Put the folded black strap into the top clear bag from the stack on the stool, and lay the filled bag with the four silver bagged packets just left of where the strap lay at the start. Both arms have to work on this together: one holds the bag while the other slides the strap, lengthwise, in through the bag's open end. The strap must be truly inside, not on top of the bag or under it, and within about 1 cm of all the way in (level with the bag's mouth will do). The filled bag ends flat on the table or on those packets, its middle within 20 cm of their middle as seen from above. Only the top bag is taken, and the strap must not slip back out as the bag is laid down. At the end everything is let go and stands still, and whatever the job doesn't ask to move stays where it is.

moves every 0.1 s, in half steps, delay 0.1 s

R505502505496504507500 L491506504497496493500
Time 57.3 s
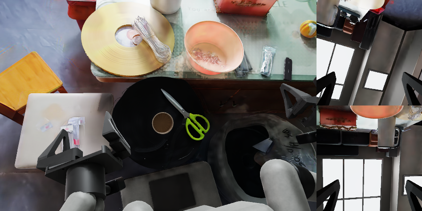C567 R598600307479538590403503476089e655643245 L480599278481536591410531469089e459646185

R509502512492510517500 L484514509495494486500
R518504521488516526500 L472520514493490478500
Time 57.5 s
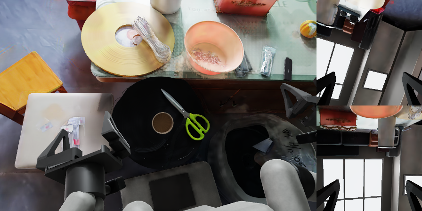C567 R599600307479538590403500478089e655644245 L479599278481537591411533469089e459646185

R523508526485520529500e505502470 L461526516492486473500
R525510526483520531500e506498464 L457528519492482472500
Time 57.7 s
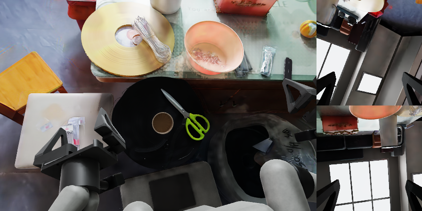C567 R601600310481540590402489484089e655644243 L476601280481540590415540465089e459646185

R518512527483518531500 L459530519492482472500e500508500
R518512529484520531500 L461530518492482472500e500508500
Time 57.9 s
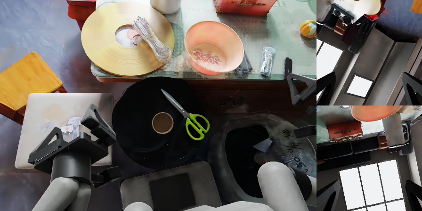C567 R603601312483543589403477492089e656645240 L472604282480544588422547459089e460647184

R520512529486520532500 L461532516492482473500
R522512528486522532500e504496472 L463530516492482473500
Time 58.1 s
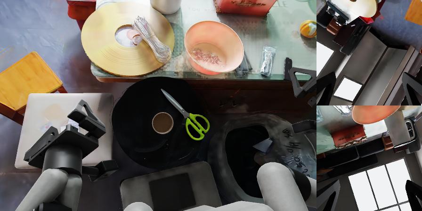C567 R605602315484545588406466501089e656645239 L468606283479548585430554453089e460647184

R522514530486522532500e507490469 L463536518490482473500
R521514532487522530500 L465534517492482473500
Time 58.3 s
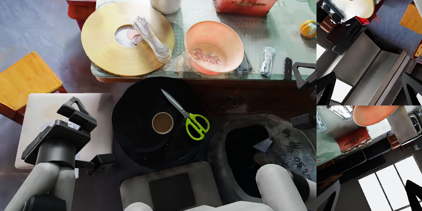C567 R608603318486548587411455510089e656646236 L464609285479552583439559447089e460648184

R521516534487522530500 L465536517494480474500
R523514532489522530500 L466538515492480473500
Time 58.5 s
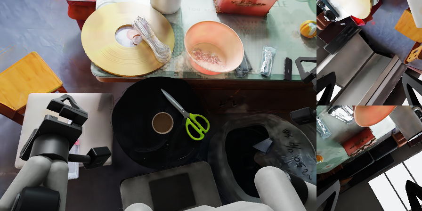C567 R610604321487550586418446519089e656645235 L460611287478555581449564443089e460648184

R523514532489524530500 L470538516492480473500
R521518532491524529500e506490485 L472540516494480474500
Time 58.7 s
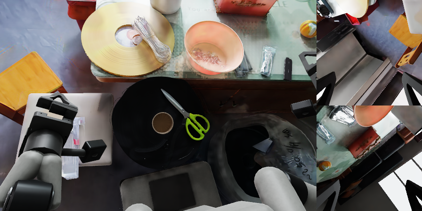C567 R613605324489552585426439528089e657645234 L457614288478558578460568438089e460648184

R521518532491524529500e506488485 L472540516493480476500
R523518534491524529500 L474542516493480476500
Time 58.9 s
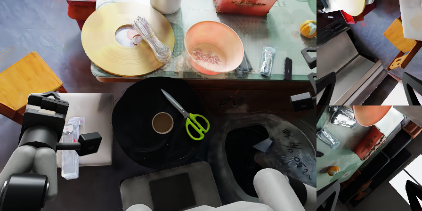C567 R615607327491554584436432536089e657645233 L453618290478561576472570435089e459647184

R524518536493526529500 L476542515493480476500
R525518535495526530500 L476544515493480476500
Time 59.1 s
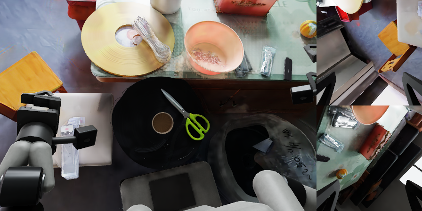C567 R618608330493555583448427544089e657644233 L450621291477565573484571432089e459647184

R521522534494524527500 L478544515495480476500
R523522534494526527500 L480544514495480476500
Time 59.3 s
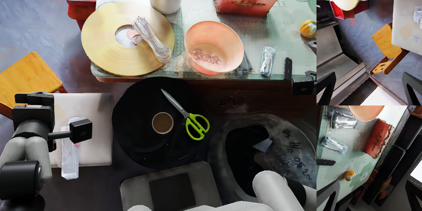C567 R621610334494556582461423550089e657644233 L447625292478568570496571430089e459647184

R523520534496526528500 L480544514495480476500
R523522534498526528500 L480544514495480476500
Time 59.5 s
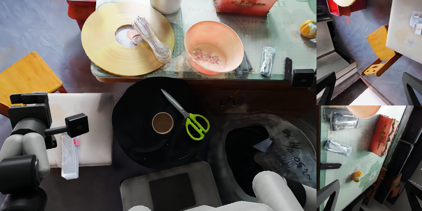C567 R624612337496558582474421555089e658643234 L444629293479570568507570429089e458646184

R525524535498526528500 L480544514497478477500
R523526534498526526500 L481546512497478477500
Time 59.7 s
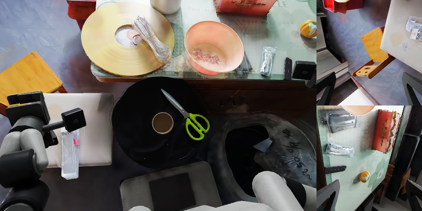C567 R627615340498558581489419558089e658642235 L442633295480573565519569430089e458646185

R525526535498526526500 L483548510497478477500
R527526533500528527500 L485548511497478477500
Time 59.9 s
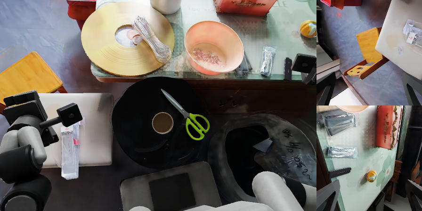C567 R629617343500559581502419559089e658641236 L440637296480575564531566432089e457645185

R527526533499528529500 L487548511497478477500
R528528531499526529500 L491552510498480475500
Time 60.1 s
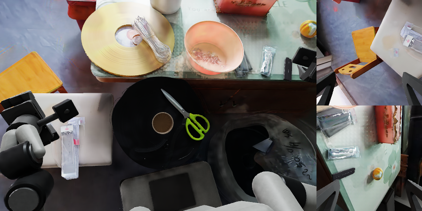C567 R633620347503559581516420558089e659640238 L437641297480576562542563435089e456645186

R528530531499526529500 L490552508498478475500
R528526529501526529500 L488552507497476477500
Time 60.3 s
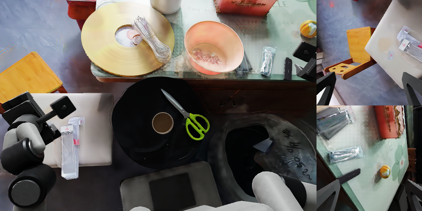C567 R636624350504560580530423556089e659639239 L436646297482578560552559439089e455644187

R527526527503526530500 L492552508499478477500
R529526525504528528500 L494552507499478477500
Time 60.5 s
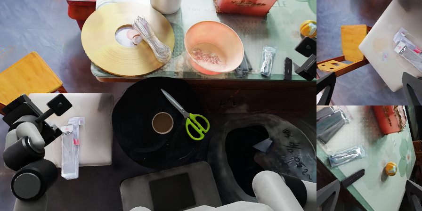C567 R639628353505560580544427553089e659638241 L435652298483580558562554444089e455643188

R529526523504528528500 L492552506499476477500
R529526523504526528500 L494550507501476478500
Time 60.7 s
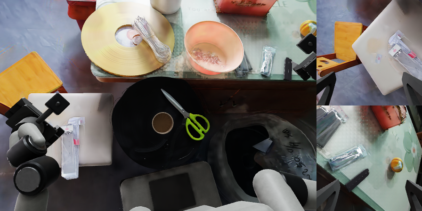C567 R642632355507560579556432547089e659638243 L434657298485581557571549450089e454643189

R532526520503528530500 L497552505501476478500
R537530517505530530500 L497552503501476478500
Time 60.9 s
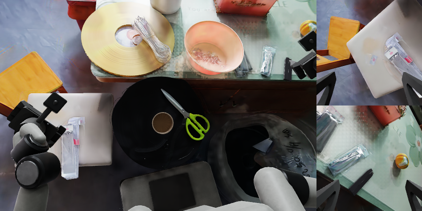C567 R644635357508561579566438541089e659638245 L433663299486582556579543456089e453643191

R536528514505528530500 L497550503501476478500
R536530513505528530500e496514509 L498552501501474478500
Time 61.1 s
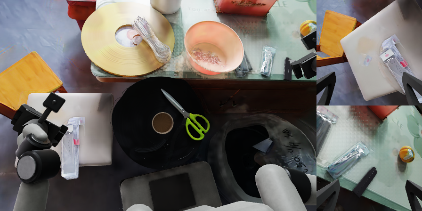C567 R648640359509561579576445533089e658639247 L433668299488583554586537464089e453644192

R539532511505530530500e494518509 L498552500503472480500
R537538507504528528500 L500554498503474480500
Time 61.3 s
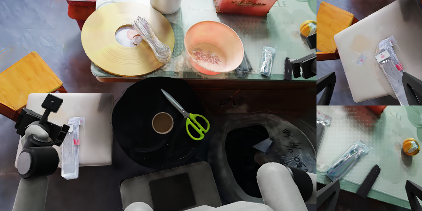C567 R651643360511560579585453524089e658641248 L432674299488584553591530472089e452645194

R534544502503528531500 L504554499503474480500
R537540498505530530500 L504558499505472481500
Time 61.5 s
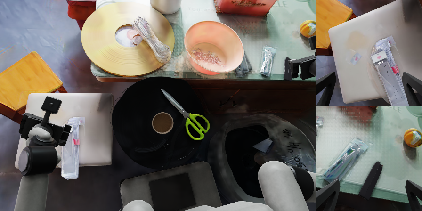C567 R655648361512561578591462515089e656645249 L432680299489584553595525481089e453648195

R533542498505530530500 L506558499505472481500
R534548494503530530500 L511562496505470479500e521548505
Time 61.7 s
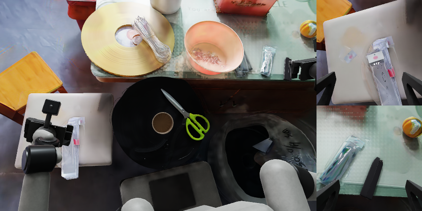C567 R658652361515561578596471505089e654650251 L433686299488584552598519491089e455653196

R532548493502528527500 L514558495505472481500e524546503
R520532494500518518500 L509538496503484488500
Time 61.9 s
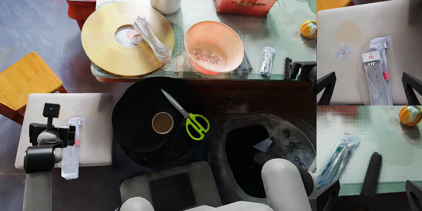C567 R662657360517561577598480494089e650656252 L434693298488584552599513502089e457658197

R512526493501514515500 L509532498504488491500
R516524491501516513500 L509534496502486490500
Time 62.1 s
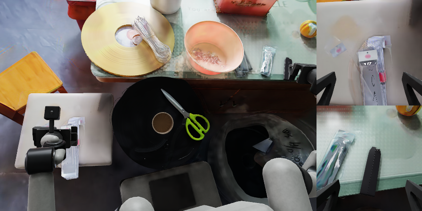C567 R664660360518562576598486488089e648660252 L434696298488584553599509507089e459662197

R517528490501516515500e462540514 L514540495501486488500
R514524491499514512500e463534516 L512532494502488490500e513518497
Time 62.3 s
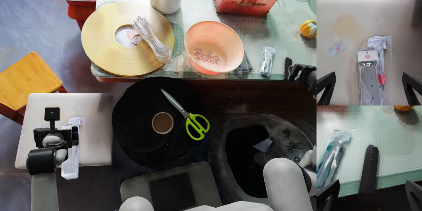C567 R666663359519563575598490483089e645663253 L435699298488584553599507512089e461665198

R505512497502508509500 L507518497501492494500e505504495
R507506496503506505500 L504516499501494496500
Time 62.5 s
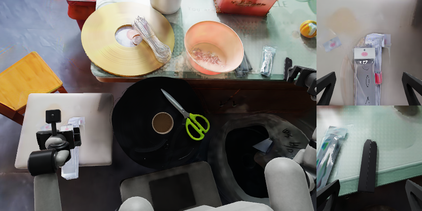C567 R666666358519564575598495480089e641666254 L436701297488584553599504516089e463667198

R514506493501508504500 L507518497501494496500
R514508493499508504500e477516511 L509518498501496494500
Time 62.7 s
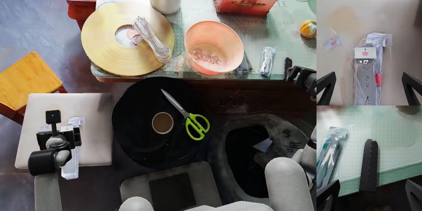C567 R666666358519564575598497478089e640667255 L435703297487584553598504519089e463667198

R514508495499508504500e474516514 L509518498501496494500
R507506497503506507500 L508516500501496496500
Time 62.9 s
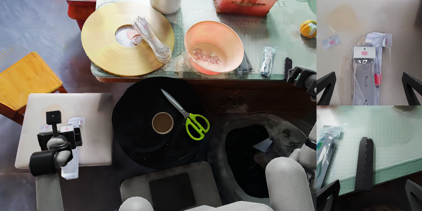C567 R668668357521564574597497475089e638668256 L436704297487584553598503520089e464668198

R505504497503506505500 L508518500501494496500
R509504496501506502500 L506514499501496496500
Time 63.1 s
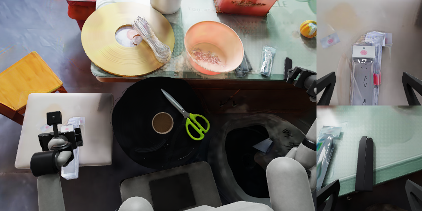C567 R668669357520564574596500474089e636670256 L436705297486584553598502522089e465670198

R507500497 L504510499
R507496497 L504506499
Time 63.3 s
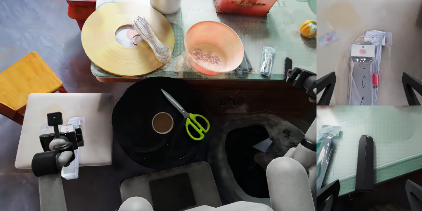C567 R668669357520564574596501473089e636670257 L436706297486584552597502523089e466670198

R509496498 L504504499
R509496496 L504504501
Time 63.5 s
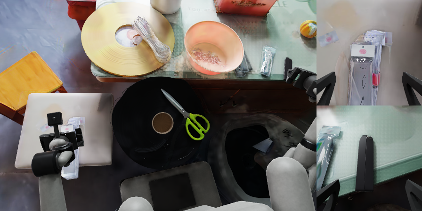C567 R668669357520564574596501473089e635670257 L436706297486584552597502523089e466670198

R507496496 L504502501
R507498497
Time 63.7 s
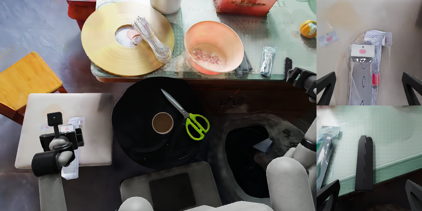C567 R668669357521564574596501472089e635670257 L437706297487584553597501523089e466671198

R502500500
hold
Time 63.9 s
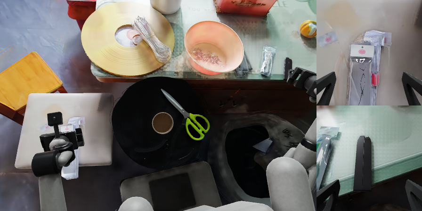C567 R669669357521564574596501472089e635670257 L437706297487584553597501523089e466671198

hold
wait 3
R491514504500500500485 L491518502492502498494
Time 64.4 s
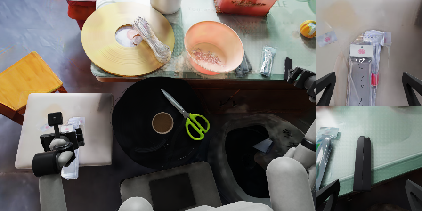C567 R669669357521564574596501472089e635670257 L437706297487584553597501523089e466671198

R481528510500502500485 L485536505482504496494
R477536511500500502481 L476540505478506497488
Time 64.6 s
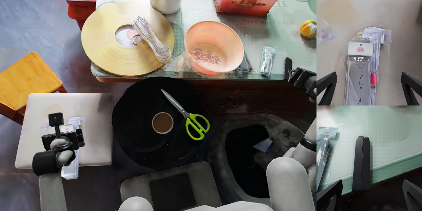C567 R669670357523564574596500471077e635671257 L437711296490587549597499522085e465670199

R479530510500498502489 L471524510481508502491
R491520504500500500494e476516505 L476518507485506501500
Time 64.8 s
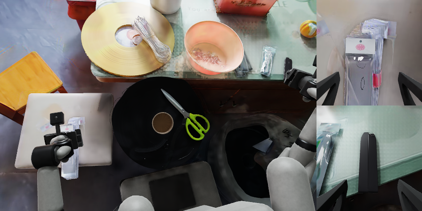C567 R666673359522564574596501471065e633672257 L436715296492590542598499520076e461666202

R491522502e474516504 L482516506492504500500
R483524504 L486512507
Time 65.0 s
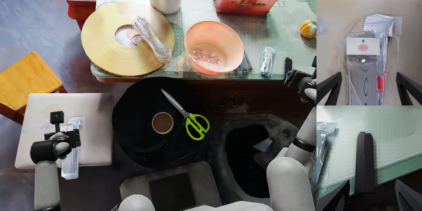C567 R667675358524564573595499469062e631674257 L434718297494592538598499518073e459663205

R486516505 L491512504497502503500
R493510503 L493508503
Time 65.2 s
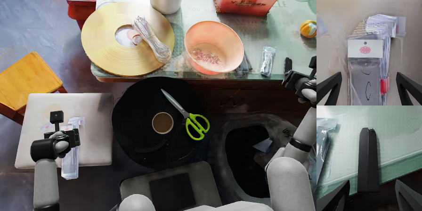C567 R666676359523564573595500470062e630675257 L434720297494593537598499518073e458663206

R491514502 L491504502500500502494
R491516502 L491504502500500502494
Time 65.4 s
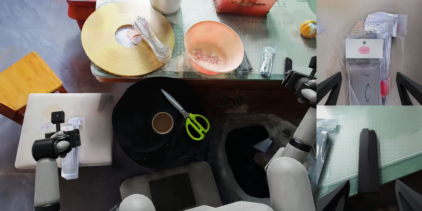C567 R666677359524564573595500470062e630675257 L434721297494593536598499518072e458662206

R492518500 L494506501
R494516501 L495506503
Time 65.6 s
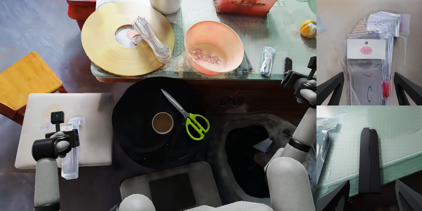C567 R666677359523564573595500470062e630675257 L433722297494593536598500518067e458662206

R494516501e485510501 L493506503
R493514503e485508501 L496504501
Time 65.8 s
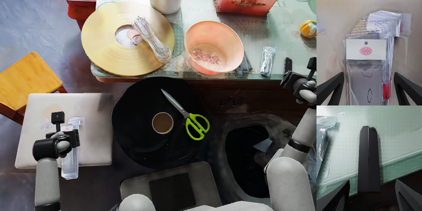C567 R666679359524564573595499470062e629676256 L433723297494593536598500518067e458662206

R489508502499498504489 L496500501500500502493
R491502502500498502489 L496498501500500502493
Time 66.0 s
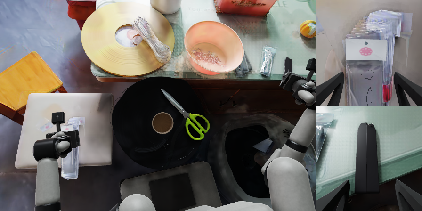C567 R666680359524564573595499469059e628676256 L433724297494593536598500518065e458663206

R491502502500498502494 L496498501
R491502502 L496496501
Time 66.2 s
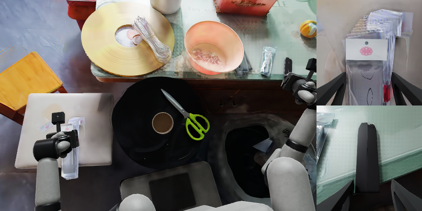C567 R666680359524564573595499469050e628676257 L433724297494593536598500518060e458663206

R491502502 L496496501
R494502501 L496496501
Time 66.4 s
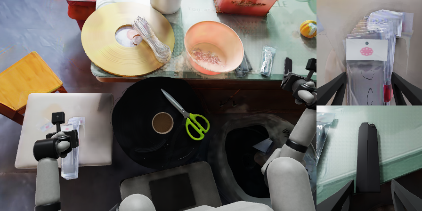C567 R666680359524564573595500470050e628676257 L433724297493593536598500518060e458663207

R496502501502498500466 L498498501500500500470
R496502501502498500466 L498500500500500500470
